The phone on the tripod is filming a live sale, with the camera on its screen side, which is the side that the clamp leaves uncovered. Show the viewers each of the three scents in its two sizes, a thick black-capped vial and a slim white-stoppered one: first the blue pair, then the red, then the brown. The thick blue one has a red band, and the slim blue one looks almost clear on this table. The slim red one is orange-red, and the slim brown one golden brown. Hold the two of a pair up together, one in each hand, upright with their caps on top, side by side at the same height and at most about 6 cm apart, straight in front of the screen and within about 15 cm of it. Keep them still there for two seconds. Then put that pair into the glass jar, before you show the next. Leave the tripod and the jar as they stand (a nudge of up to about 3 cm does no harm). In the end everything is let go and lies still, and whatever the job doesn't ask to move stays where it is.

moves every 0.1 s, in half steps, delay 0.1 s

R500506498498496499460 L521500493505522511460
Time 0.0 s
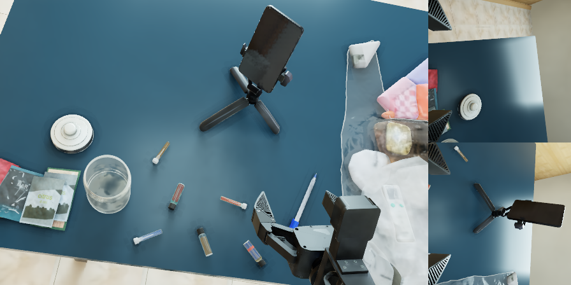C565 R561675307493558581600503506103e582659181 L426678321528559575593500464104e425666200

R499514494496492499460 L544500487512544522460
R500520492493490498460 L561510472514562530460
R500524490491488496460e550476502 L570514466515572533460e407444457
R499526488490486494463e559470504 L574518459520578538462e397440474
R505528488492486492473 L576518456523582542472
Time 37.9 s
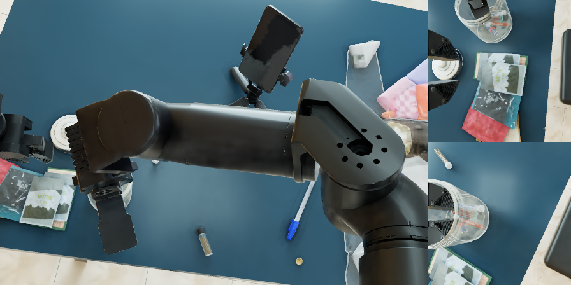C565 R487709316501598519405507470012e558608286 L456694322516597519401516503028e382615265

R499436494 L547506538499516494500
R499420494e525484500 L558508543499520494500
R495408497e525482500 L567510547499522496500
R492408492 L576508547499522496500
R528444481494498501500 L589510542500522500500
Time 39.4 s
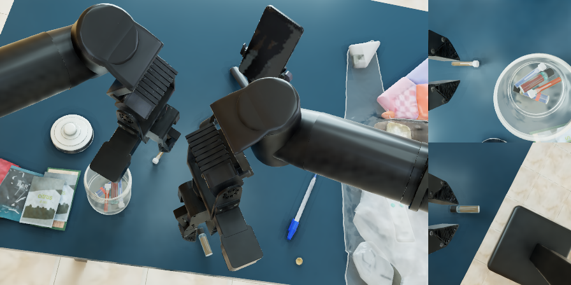C565 R529705293505599486407500464029e591609276 L508707337509599514413501549028e438622294

R514508497 L514500497
L504498499
L504500499
L504500499
L505500497
L505498497
L503498497
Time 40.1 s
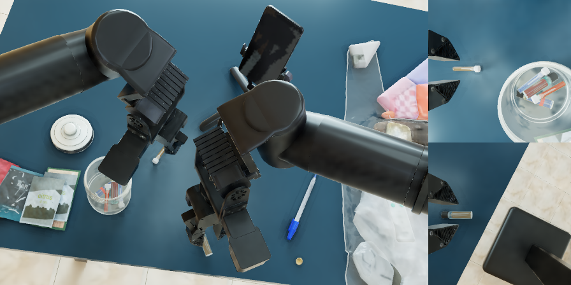C565 R532707292506599484407500464029e591610276 L510708337508599515414500551028e441622294

hold
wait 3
R500512498 L502512501
R499524496 L502524501
R499534494 L500536500
R497536495500498498500 L499540496
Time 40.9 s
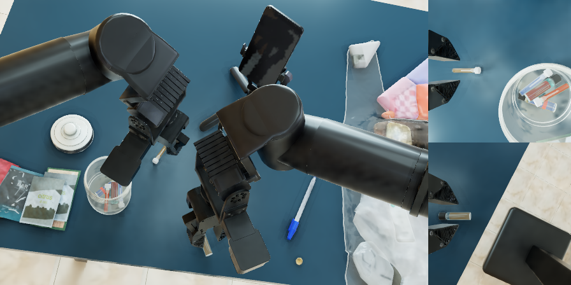C565 R533710292506599484407500464029e591612276 L511710338509598515414500551028e442623294

R497534497 L499538496
R495530497 L499534496
R498520499 L500524498
R498512499 L500516498
R496506501500500500471 L500508498500498500472
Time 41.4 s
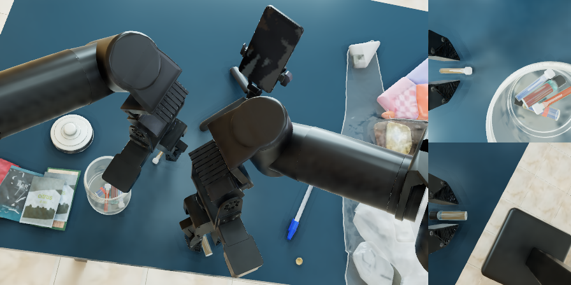C565 R533717291507598484407501464029e589615276 L511717337509599515414500551028e444625293

R498502499500500500471 L498506499500498500472
R498500499500500502480 L497504497498500500480
R498500499500500502489 L496504499498500500494
R498500500500500500489 L496504499500500500494
R498500500500500500489 L498504499500500500494
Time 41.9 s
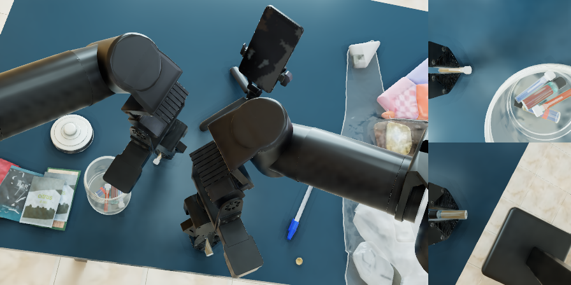C565 R533718291506598484407500464012e589616276 L511717337509599515414500551007e445626293

L496504499
L496502501
L496502501
L498502500
hold
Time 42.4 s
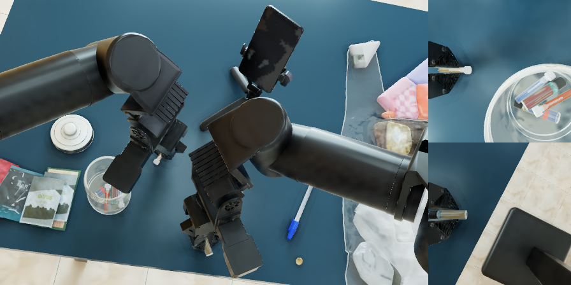C565 R532718291507598484407500464012e589615276 L511717337509599514414501551007e444625293

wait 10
R500484500 L498486500
R500468500 L498470500
R504454524516502500490 L509452502488482486494
R507448546532506502490 L521438509479464474494
R509442560540508504490 L519436520469448467494
R511440567547510505490 L525438517462442462494
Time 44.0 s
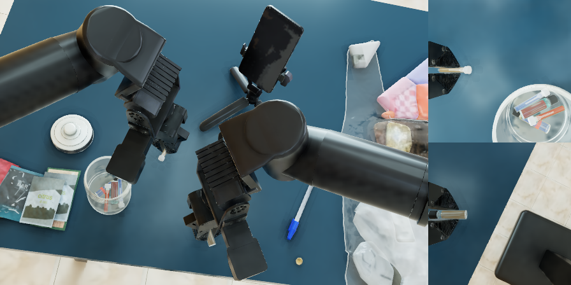C565 R533710296505600497406504468012e596612272 L513708337518598505408515535007e441625293

R512436573553512505490 L524438521457436461494
R512434573555512507490 L528436520455436460494
R512434573557512506490 L528438522451436459494
R515436570557514506490 L531438523448438457494
R515436568555514507490 L532438527446438456494
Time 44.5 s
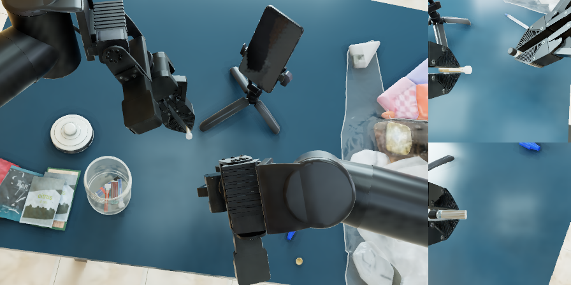C565 R537694317503589546402512483012e609609262 L522692341555583487418549469007e434630291

R516438566555514507490 L532438527446442456494
R516438566556514509490e516536465 L532440527444444456494
R517444560553514507490e509542471 L532440529443446454494
R518446557551516508490 L532442529444448456494
R518450555549514508490 L530444528444450458494
